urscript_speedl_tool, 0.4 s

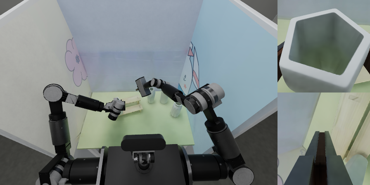R -41 847 713, -41 79 46, 36 60 -71, 0. L -206 878 620, -9 58 81, 99 1 10, 62. Camera 1130, -2 78 63, 100 3 0

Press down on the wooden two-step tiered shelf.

speedl(in_tool([0.051, 0.094, 0.209, 0.11, 0.09, 0.63]), a=5) # right
rq_move(255) # right
speedl(in_tool([0.000, 0.000, 0.000, 0.00, 0.00, 0.00]), a=5) # left
rq_move(63) # left
